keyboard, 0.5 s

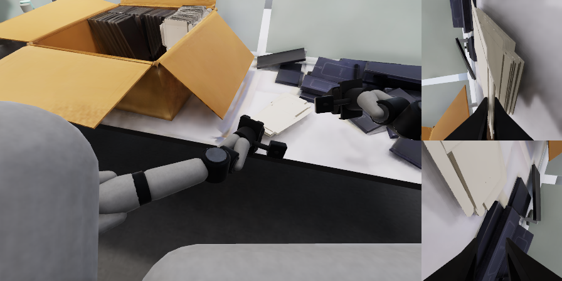R 356 380 538, -21 57 79, -14 -82 55, 28. L 144 431 477, 56 29 77, -17 96 -23, 5. Base. Camera 471, -1 72 70, 100 1 0

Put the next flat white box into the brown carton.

R> a5 r7 w1 i1 q1 L> d2 r18 s5 i4 l3 x5
